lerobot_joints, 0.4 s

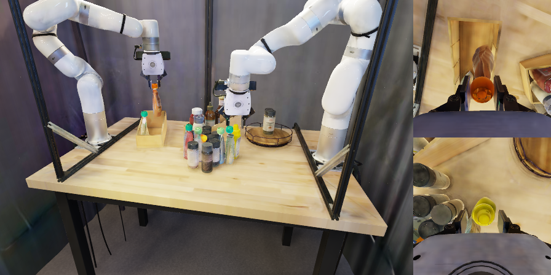R joints -26 -9 36 42 -11 49 98, -39 -138 153, 20 4 -98, 18 -98 -1, 52. L joints 26 -37 5 37 2 73 -78, 157 287 263, 0 0 -100, 31 -95 0, 30. Camera -1010 -186 502, 91 16 -39, 17 -98 0
{"right_j1.pos": -25.6, "right_j2.pos": -8.7, "right_j3.pos": 36.4, "right_j4.pos": 42.3, "right_j5.pos": -11.3, "right_j6.pos": 49.4, "right_j7.pos": 97.5, "right_grip.pos": 58, "left_j1.pos": 25.7, "left_j2.pos": -36.7, "left_j3.pos": 4.5, "left_j4.pos": 37.4, "left_j5.pos": 2.5, "left_j6.pos": 73.0, "left_j7.pos": -78.2, "left_grip.pos": 34}

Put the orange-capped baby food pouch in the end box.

{"right_j1.pos": -26.1, "right_j2.pos": -6.0, "right_j3.pos": 36.9, "right_j4.pos": 41.4, "right_j5.pos": -13.6, "right_j6.pos": 47.0, "right_j7.pos": 100.0, "right_grip.pos": 60, "left_j1.pos": 25.7, "left_j2.pos": -33.5, "left_j3.pos": 5.0, "left_j4.pos": 27.2, "left_j5.pos": 2.6, "left_j6.pos": 60.1, "left_j7.pos": -78.7, "left_grip.pos": 0}
